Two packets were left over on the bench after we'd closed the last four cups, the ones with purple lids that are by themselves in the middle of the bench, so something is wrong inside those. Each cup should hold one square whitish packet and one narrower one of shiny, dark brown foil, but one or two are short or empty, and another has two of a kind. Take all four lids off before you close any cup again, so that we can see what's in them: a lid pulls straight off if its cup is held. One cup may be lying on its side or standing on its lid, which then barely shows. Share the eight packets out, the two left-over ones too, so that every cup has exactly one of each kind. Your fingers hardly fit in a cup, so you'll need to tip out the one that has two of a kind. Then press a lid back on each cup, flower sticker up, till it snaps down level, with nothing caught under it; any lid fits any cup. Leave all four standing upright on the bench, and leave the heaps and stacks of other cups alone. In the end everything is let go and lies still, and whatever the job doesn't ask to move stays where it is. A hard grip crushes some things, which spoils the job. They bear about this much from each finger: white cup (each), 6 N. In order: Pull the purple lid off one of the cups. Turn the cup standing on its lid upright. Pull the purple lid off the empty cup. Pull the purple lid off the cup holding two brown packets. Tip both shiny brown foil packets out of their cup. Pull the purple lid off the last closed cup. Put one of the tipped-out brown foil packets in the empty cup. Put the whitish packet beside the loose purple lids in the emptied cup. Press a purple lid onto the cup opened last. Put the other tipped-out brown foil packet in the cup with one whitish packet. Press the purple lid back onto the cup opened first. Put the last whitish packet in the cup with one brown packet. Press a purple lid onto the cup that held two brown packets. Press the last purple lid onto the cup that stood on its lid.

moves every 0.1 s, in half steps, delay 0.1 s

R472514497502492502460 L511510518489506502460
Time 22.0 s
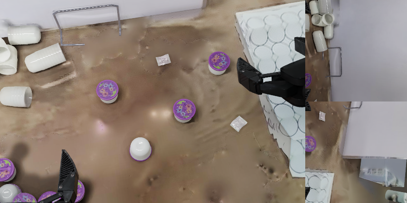C568 R553660341469560574593501538108e604651232 L454656295496524597600500504109e462635149

R446528494504484503460 L522520537477512506460
R451534489502484500460 L519506540482512507460e436536562
R450534487502484500471e539484499 L521500542485512505468e435536576
R441536489504484503486e534484502 L524516545477516506485
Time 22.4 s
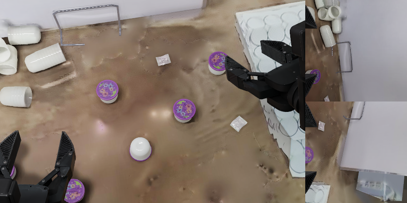C568 R544663340462557573589502545068e609649231 L457661301501538593600502498070e454640158

R449536489502486502494 L519504542482514507493
R449534489500484500500 L518500544484512507500
R441534491504482503500 L524514545479514506500
R448528493504486503500 L518504544485512505500
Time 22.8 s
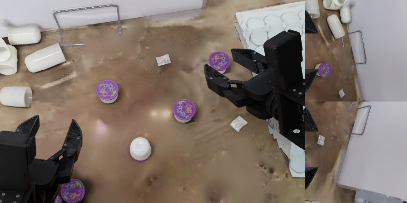C568 R533669339453555569584502555058e613647232 L462665308508553585599505488060e447648177

R449534489502484500500 L518504544482512507500
R441532491504482503500 L524516545477514506500
R451528491502486502500 L520506544483512505500
R449530491502486502500 L520508544483512505500
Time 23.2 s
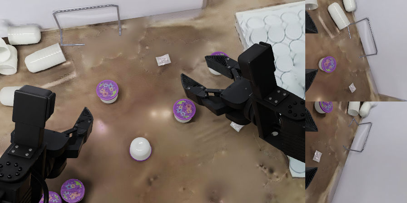C568 R523675337444552565577503564058e614647234 L465669315512565575597507478060e442650200

R440530493506482503500 L526516545477514506500
R450530493504484501500 L507512542478512508500e424440606
R450530493502486500500 L508514546476512508500e437430612
R442530494504484503500 L511518553474514509500
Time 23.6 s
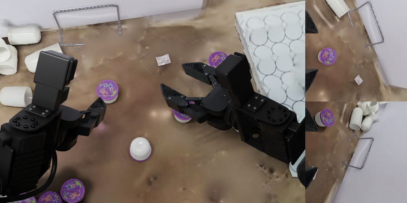C568 R512680336437549560570502572058e612647237 L471672322517576563595506468060e433643219

R447526492504486503500 L513514541480512507500
R448528493504486503500 L513510541482510507500
R446526494504484503500 L520518536479512506500
R450526493502486502500 L518514538480512507500
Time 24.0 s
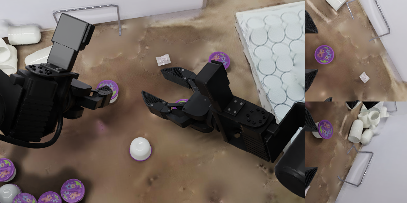C568 R502686335430546554562501579058e608648240 L474676330518585549591504460060e429631237

R472514497502492502500 L508504524489506504500
R476512498502494500500 L507504518491504504500e495454540
R474512497502492500500 L509508516489506504500e495450540
R470510495502492502500 L500508520491506504500
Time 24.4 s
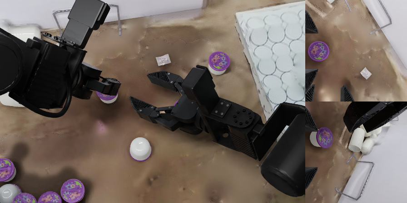C568 R496689334426545550557501582058e605648243 L477678334519590539589502454060e429622248

R478510498502494502500 L501506518493504503500
R482510497 L506504513493504503500
R486508499502496500500 L506502511493504503500e501460527
R484506497 L504502509493504503500e496456524
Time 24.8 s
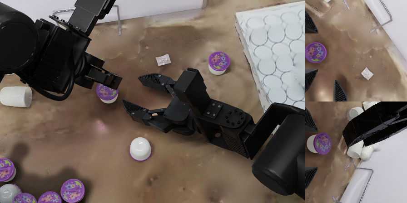C568 R492691333424544548553501584058e603649244 L478679337518592534587500451060e431616254

R486506499502496500500 L496504511495502503500
R484504497 L500504510495502503500
R492504501 L503502507
R494500499 L504500503e495478507
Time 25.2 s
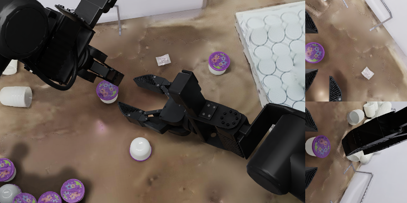C568 R489692333423543547552500586058e601649245 L479680339517594530586500450060e431610258

Le489482502
L491502503
L496500501
hold
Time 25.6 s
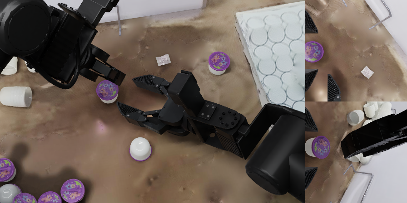C568 R489692333423543547552500586058e600649245 L479680339517594530586500449060e431608259

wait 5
R483524503 L498530498
R466546506 L499554494
R467548502 L501558486
R473534505 L502550488
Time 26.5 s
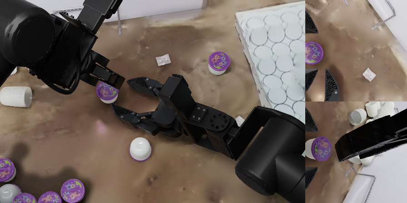C568 R485698334423543547552500586058e596650246 L479686339517594530586500450060e430609258

R478526510 L501542494e495502495
R478522508e480496523 L499540492e494500497
R482518507e488494522 L495530495
R486514508 L498524498
